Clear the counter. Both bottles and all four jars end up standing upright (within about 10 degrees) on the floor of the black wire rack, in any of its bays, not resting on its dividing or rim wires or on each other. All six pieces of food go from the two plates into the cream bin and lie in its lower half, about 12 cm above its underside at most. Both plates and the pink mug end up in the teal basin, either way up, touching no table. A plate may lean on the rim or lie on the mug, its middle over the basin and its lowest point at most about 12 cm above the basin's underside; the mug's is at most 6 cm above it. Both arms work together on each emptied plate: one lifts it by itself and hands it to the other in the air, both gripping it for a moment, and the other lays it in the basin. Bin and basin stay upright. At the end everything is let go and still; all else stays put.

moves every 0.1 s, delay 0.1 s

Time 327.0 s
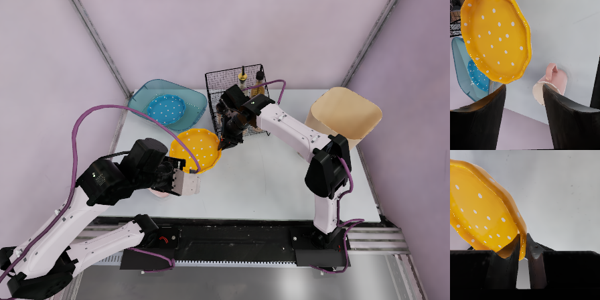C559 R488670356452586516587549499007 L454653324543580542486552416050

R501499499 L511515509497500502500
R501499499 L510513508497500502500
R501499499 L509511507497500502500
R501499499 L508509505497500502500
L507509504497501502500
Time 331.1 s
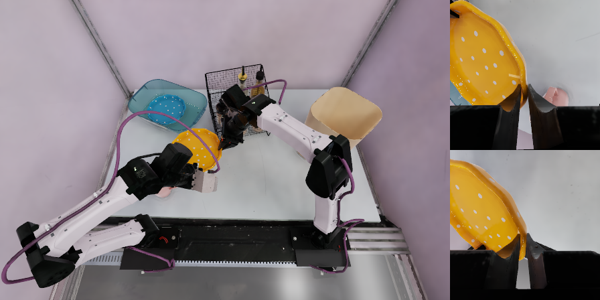C559 R488670356452586516587549500007 L463670330541582540485549414008

L500501499499501501492
hold
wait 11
R500500500500500500540
R500500500500500500540
R500501500500501500537
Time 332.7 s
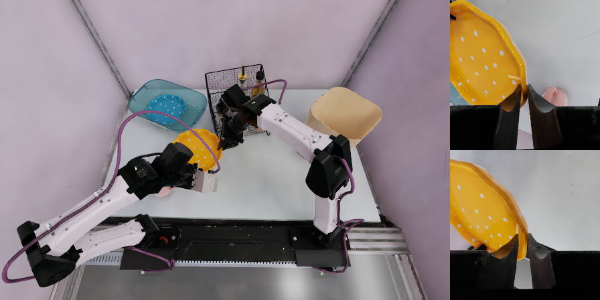C559 R487668356450585517586551501044 L462672327539586534482543412008

R504507498499501497506 L504492508505499496493
R507512496497501495500 L507487514509498494493
R508514496497501495500 L508486515510498494493
R508514496497501495500 L507487514509498494493
R507514496497501495500 L506489513508498495493
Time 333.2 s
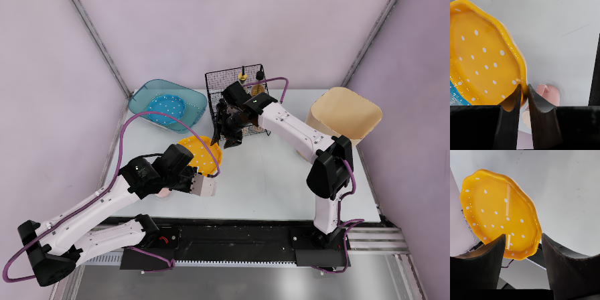C559 R486666357448584518585552502049 L462672326539586532481542411008

R506512496497501495500 L505493510506498497493
R505508498498501497500 L503496507503498498493
R503506499498501498500 L502498504
R502505500
R500503500
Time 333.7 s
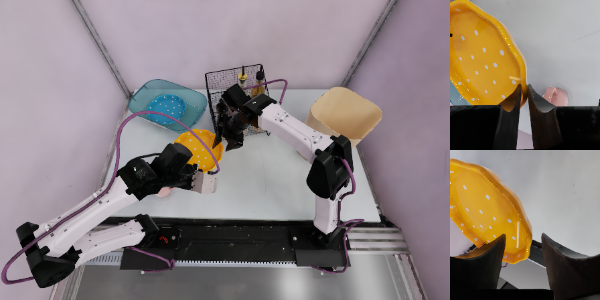C559 R488669355451586516587550500049 L463670329542582538484548414008

R500502501
R499502501
R499502501
hold
R499502501
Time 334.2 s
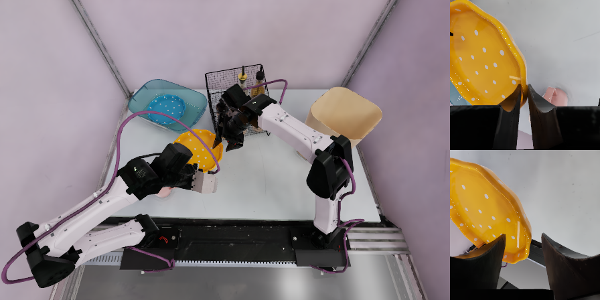C559 R488669355451586516587549499049 L463670329542583538484548414008

hold
hold
hold
hold
hold
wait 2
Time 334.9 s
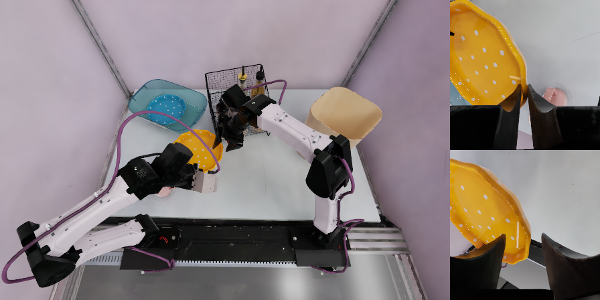C559 R488669355452586516587549499049 L463670329542583538484548413008

R499498500
R500498500
R506486498
R513475496
R522464493503499499500
R529455492507499500500
R526460491508498500500
R531462488515496499500
